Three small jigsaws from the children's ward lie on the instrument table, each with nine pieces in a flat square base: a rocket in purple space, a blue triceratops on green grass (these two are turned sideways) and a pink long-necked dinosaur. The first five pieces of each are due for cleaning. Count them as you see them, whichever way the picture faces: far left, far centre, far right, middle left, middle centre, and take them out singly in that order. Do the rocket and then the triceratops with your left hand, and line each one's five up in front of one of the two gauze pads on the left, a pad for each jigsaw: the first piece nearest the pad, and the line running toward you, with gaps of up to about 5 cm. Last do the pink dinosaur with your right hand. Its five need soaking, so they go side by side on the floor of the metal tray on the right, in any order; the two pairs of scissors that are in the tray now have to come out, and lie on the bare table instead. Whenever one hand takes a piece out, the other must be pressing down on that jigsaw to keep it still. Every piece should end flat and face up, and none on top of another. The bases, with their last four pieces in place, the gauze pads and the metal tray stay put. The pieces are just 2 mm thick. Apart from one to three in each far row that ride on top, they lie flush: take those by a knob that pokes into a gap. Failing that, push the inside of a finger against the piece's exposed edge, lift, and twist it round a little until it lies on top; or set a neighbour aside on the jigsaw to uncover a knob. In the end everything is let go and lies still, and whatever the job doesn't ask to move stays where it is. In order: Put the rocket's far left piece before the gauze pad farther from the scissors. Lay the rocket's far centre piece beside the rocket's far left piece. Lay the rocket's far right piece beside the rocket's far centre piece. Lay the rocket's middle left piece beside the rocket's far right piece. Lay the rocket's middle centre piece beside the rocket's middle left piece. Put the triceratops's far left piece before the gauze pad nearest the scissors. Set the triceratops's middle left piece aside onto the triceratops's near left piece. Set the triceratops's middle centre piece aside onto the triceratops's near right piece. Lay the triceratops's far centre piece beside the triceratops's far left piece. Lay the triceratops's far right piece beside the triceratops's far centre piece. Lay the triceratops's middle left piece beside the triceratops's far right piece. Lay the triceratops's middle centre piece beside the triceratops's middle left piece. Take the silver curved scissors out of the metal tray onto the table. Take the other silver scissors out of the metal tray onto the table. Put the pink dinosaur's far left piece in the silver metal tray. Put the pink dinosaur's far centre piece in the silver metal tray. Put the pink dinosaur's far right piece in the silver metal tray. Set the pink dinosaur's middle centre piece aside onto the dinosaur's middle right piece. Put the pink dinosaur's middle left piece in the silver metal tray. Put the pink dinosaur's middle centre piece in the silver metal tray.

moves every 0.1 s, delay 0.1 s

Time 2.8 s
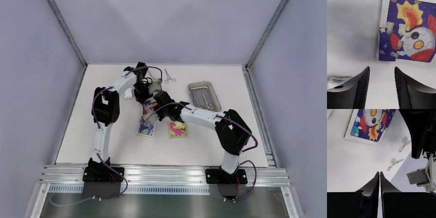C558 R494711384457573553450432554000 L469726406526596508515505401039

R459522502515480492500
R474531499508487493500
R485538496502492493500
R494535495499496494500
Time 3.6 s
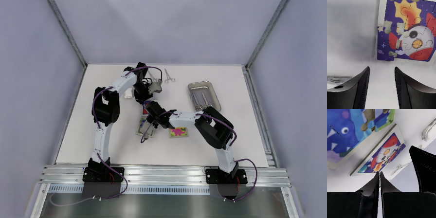C558 R484728383457576549431437536000 L469726405525596507514504401039

R498503498
R498503498
R498503498
R498503498
R498503498
R499503499
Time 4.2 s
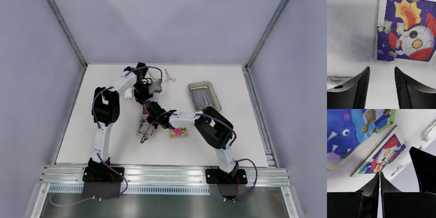C558 R483728383457575549431437536000 L469726405525596507514504401039

hold
hold
hold
hold
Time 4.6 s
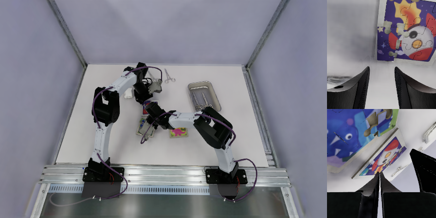C558 R483729383457575549431437536000 L469726405526596507514504401039

R501499499 L502500500
R501499498 L503500499500501500500
R502502497500501499500 L505500498500502500500
R503505496499501499500 L507500497500503500500
R503508497499501498500 L508502497500503500500
R503512497498501498500 L507504497499503500500
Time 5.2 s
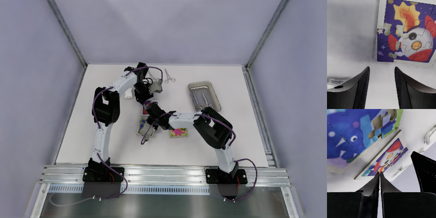C558 R484730382457576548430438536000 L470726405526596507513504401039

R503514499498501497500 L505506497
R503515498498501497500 L502508498498502501500
R503511499 L500507498
R502507499 L500506497
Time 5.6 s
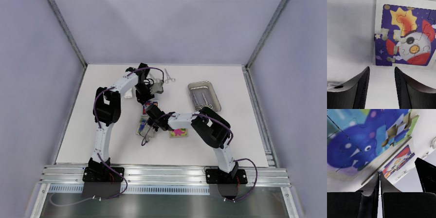C558 R484734382459578548429440537000 L471728405526596506512503401039

R503507499 L500504497
R503507498 L500502497
R503506498 L500502497
R504506498498501498500 L500502497
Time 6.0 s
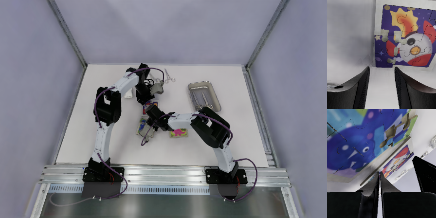C558 R484734382459577548429439536000 L471728405526596506511503401039

R504506498497501498500 L500502497
R504507498497501498500 L500502497
R504506497497501498500 L500502497
R504506498498501498500 L500502497
R504506498498501498500 L499502497
R504506498498501498500 L499502498
